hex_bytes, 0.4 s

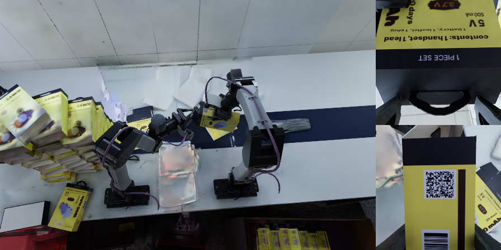R 115 767 449, -42 90 5, 19 3 98, 44. L 10 798 465, 83 8 55, -8 100 -2, 67. Camera 968, -1 89 46, 100 1 0

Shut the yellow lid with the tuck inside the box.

800800800800800800A087FF7F38118008008003D0
